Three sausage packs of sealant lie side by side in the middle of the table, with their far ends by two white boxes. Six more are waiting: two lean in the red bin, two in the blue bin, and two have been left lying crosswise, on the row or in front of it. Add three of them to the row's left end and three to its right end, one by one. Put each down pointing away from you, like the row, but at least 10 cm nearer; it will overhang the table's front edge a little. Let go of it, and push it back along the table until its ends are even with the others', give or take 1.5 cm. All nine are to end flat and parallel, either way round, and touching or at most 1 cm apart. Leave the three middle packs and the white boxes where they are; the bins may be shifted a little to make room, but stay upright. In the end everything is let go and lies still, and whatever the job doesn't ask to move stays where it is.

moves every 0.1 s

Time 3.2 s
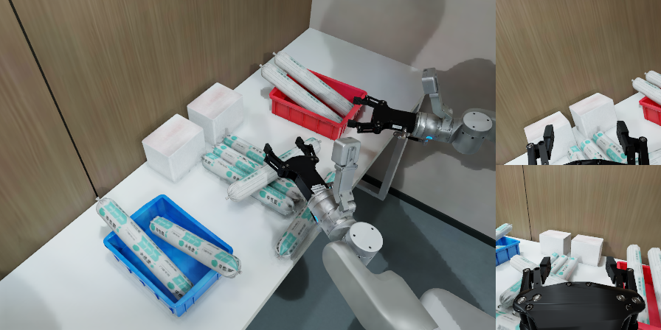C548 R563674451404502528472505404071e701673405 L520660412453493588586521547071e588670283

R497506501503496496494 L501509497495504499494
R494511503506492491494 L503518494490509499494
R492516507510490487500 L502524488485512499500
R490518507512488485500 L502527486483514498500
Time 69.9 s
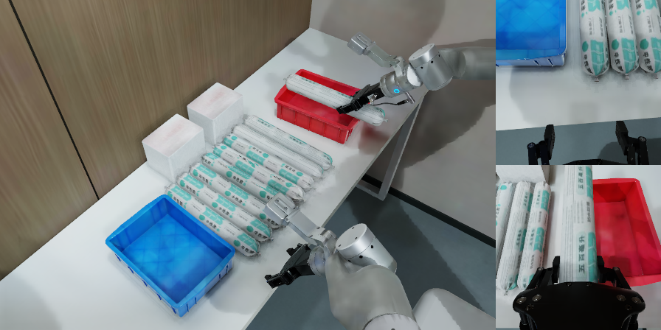C548 R566692474446574539442500419044e680636450 L519703365454581536560499580069e549614269

R513510443502500504490 L502502497
R512516445502500503490 L502502497
R509532463499500499490 L501502498
R504543480497501496490 L501501499
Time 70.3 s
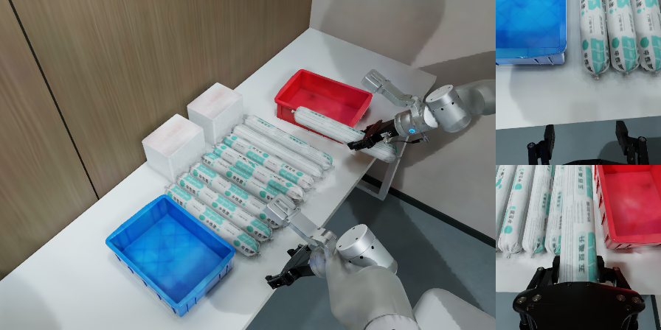C548 R571704453446575537443499418044e683643447 L520703364454582536560499580069e549614269

R502540498497502495490
R500533504498501496490
R498520508499501498490
R498514504499501499490
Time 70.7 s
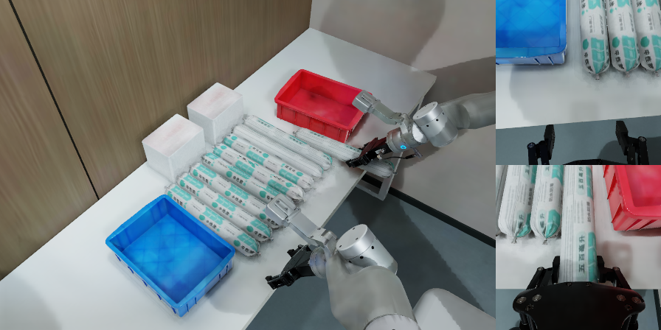C548 R572718453451580535442499419044e680646445 L520703364454582535560499580069e549614269

R496504503
R497498503
R497495504
R497495504
R497495504
R497495504
R498495504
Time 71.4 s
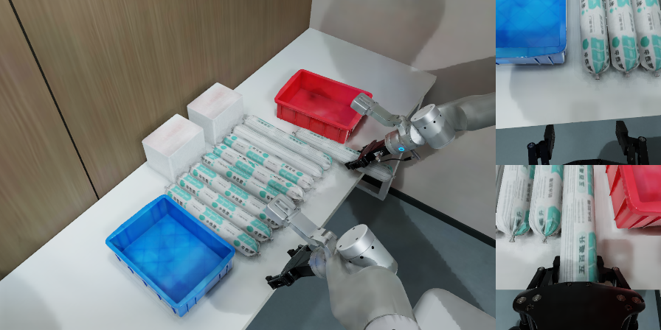C548 R572719453451580534441499419042e679647444 L520703364454582535560499580069e549614269

R498496503
R498497502
R499498502
R500498501
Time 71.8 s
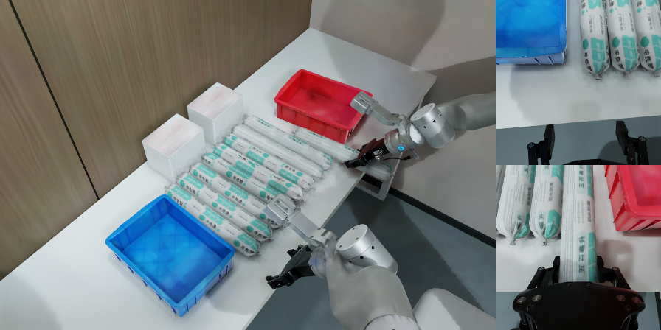C548 R571718453451580535441499419042e679646444 L520703364454582535560499580069e549614269

hold
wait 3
R499504501502500503490
R498507502504500505490
R501513500504500504490
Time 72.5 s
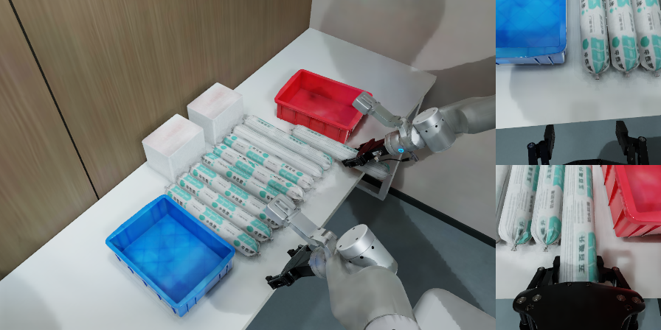C548 R570719454446575538441499419042e680647444 L520703364454582535560499580069e549614269

R502516501504500504490
R502511500
R502507499
R501503499499500499518
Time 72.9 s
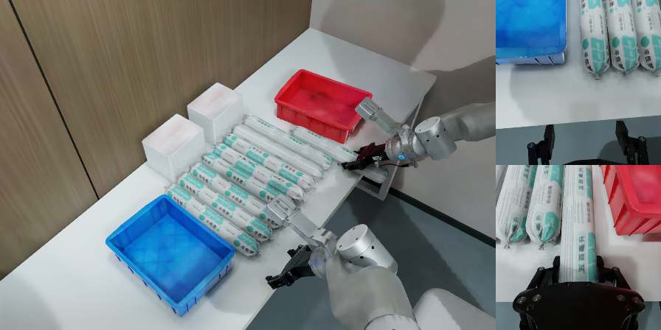C548 R570722455444573540441499419043e681648443 L520703364454582535560499580069e549614269

R501503499499500499517
R501502500500500499515
R503505498
R503505498
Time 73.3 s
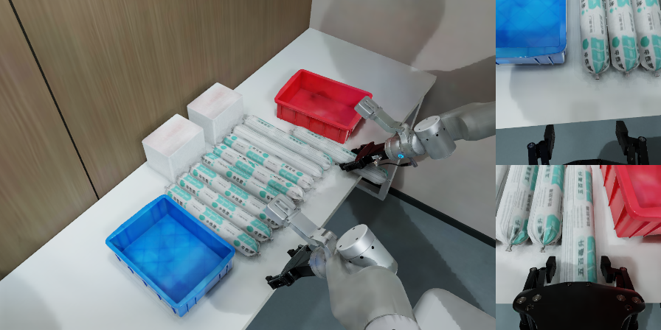C548 R569721455444572540441499419058e681648443 L520703364454582535560499580069e549614269

R502504499
R502503500
R514500490
R526497481499500498500
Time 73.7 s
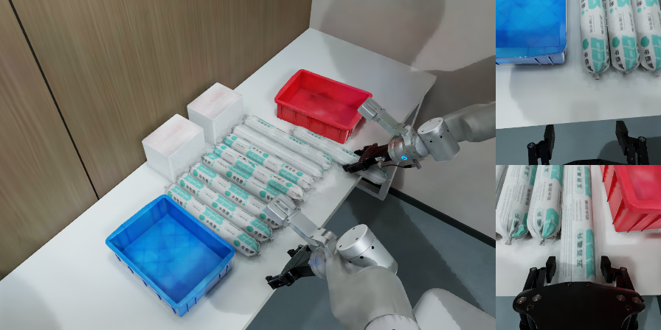C548 R573721453445573540441500419058e683648443 L520703364454582535560499580069e549614269

R537501470496500496500
R542504465495499495500
R545506463494499494500
R546506464494500493500
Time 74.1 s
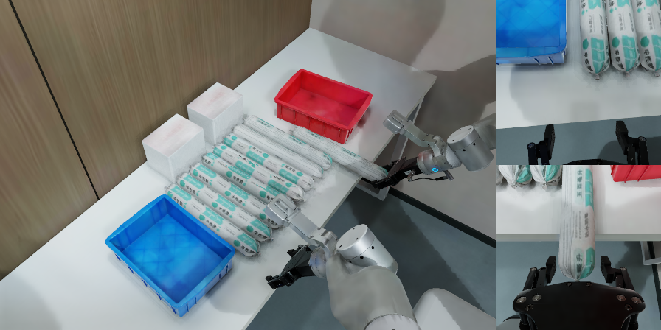C548 R591722440451580535441499419058e693646444 L520703364454582535560499580069e549614269

R528508477497500496460
R511511490499499499460
R501509499500500500460
R497507503500500500472
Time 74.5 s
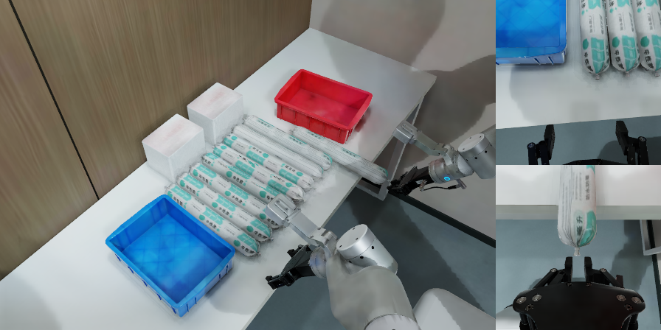C548 R596726436453582533441499419008e696646444 L520703364454582535560499580069e549614269

R492503505500500500486
R489501509
R487498510
R487497510
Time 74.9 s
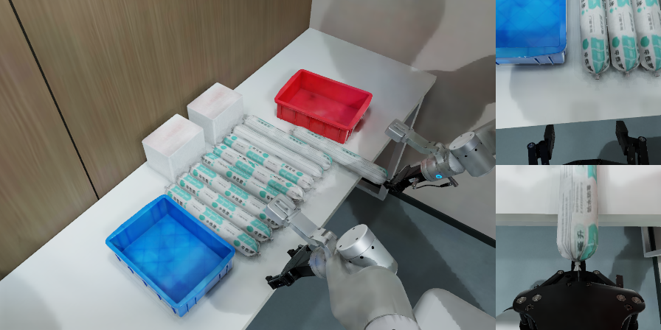C548 R592727438454582533441500419000e693647444 L520703364454582535560499580069e549614269

R486495510
R485491511
R482489514
R481489515
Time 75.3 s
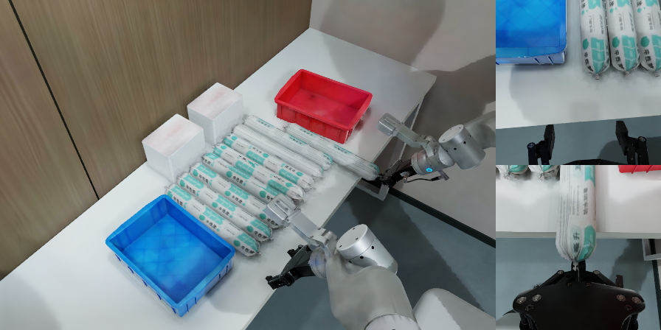C548 R587725442454582533442500419000e689647444 L520703364454582535560499580069e549614269

R478491517
R475492519
R475494519
R476495518
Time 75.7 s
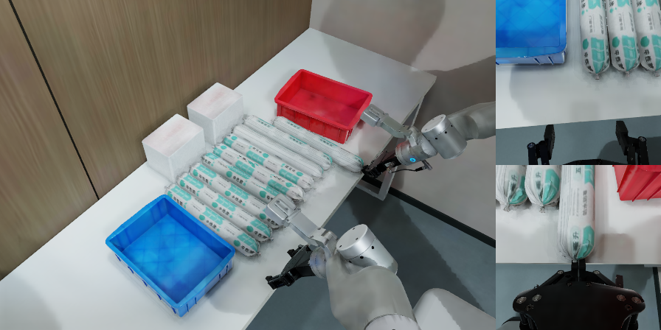C548 R578724448454582533442500419000e683647444 L520703364454582535560499580069e549614269

R477496518
R477496518
R477496518
R478496518
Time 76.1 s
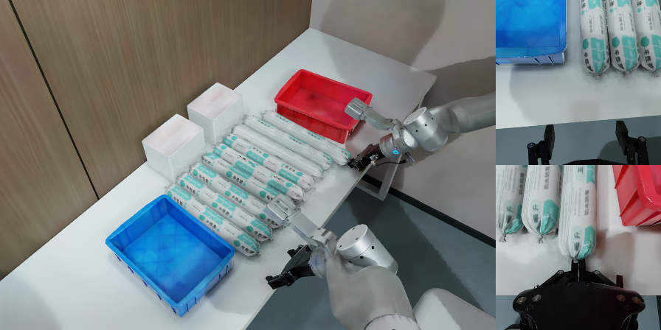C548 R570724454454582533442499419000e676647444 L520703364454582535560499580069e549614269

R482496515
R486496512
R492497506
R496496503
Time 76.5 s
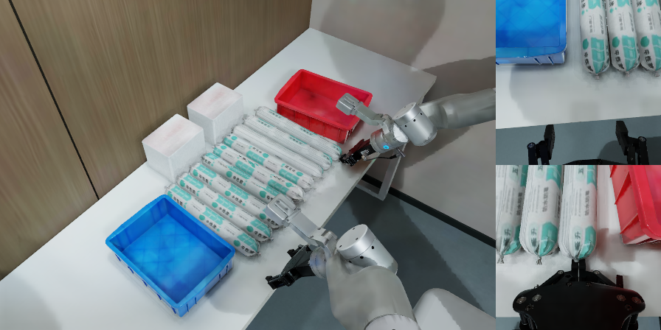C548 R566724457454582533441499419000e672646443 L520703364454582535560499580069e549614269

R498497502
R498497502
R498497502
R498497502
R498498501
R499498501
hold
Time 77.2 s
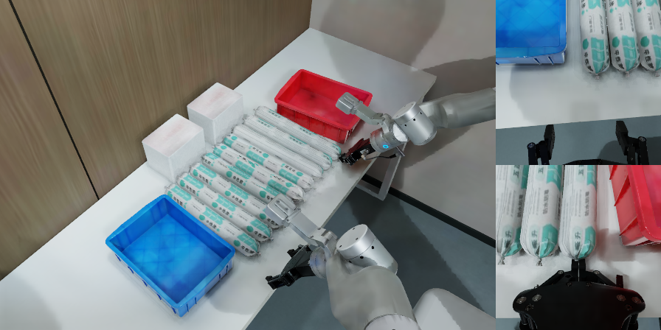C548 R565723458453582533441499419000e672646443 L520703364454582535560499580069e549614269

hold
hold
hold
R510494493
R521487486
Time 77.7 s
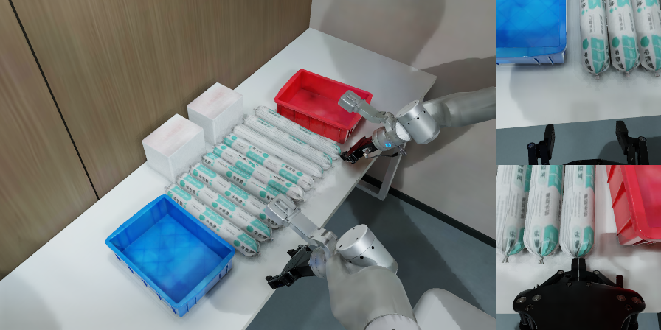C548 R567720457453581534441500419000e674645444 L520703364454582535560499580069e549614269

R532478485499500500540
R538471488499500500540
R533472492500499500540
R527477493500499500540
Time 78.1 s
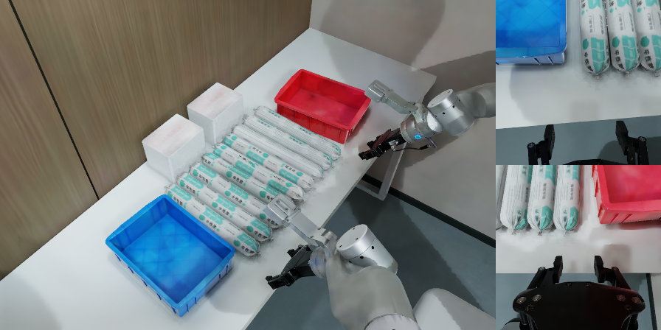C548 R581709453453581534441499419048e687641448 L520703364454582535560499580069e549614269

R520484494499500500529
R515490496499500500516
R508497497499500500505
R503501499
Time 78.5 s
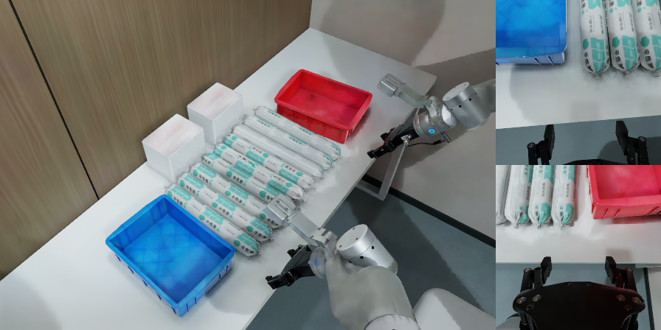C548 R585705452452581533441499419070e692638449 L520703364454582535560499580069e549614269

R502502498
R502502498
R501502498
R501502498
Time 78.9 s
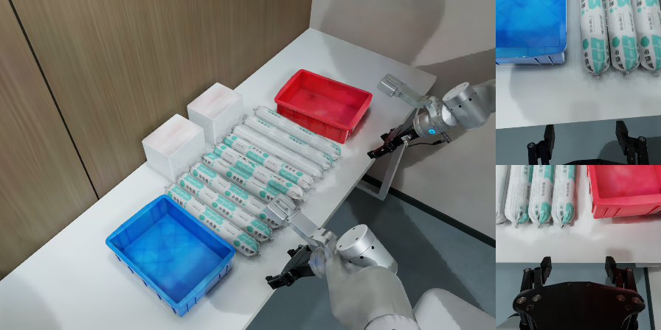C548 R585705452452581533441499419070e692638449 L520703364454582535560499580069e549614269

R501502499
hold
hold
hold
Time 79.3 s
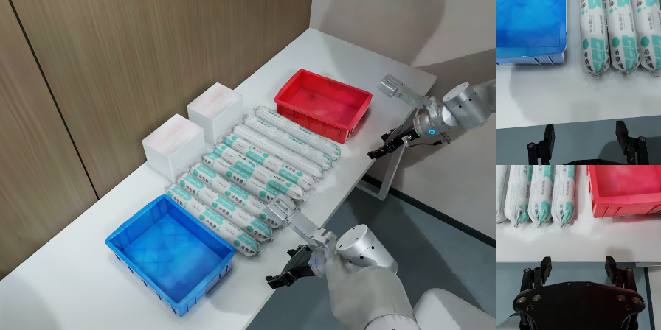C548 R585705452452581533441499419070e692638449 L520703364454582535560499580069e549614269

hold
hold
hold
hold
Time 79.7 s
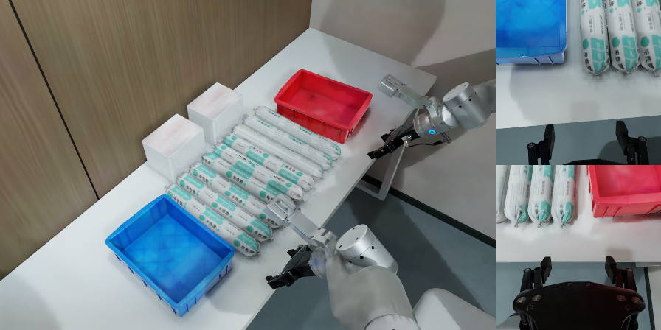C548 R585705452452582533441499419070e692638449 L520703364454582535560499580069e549614269

done
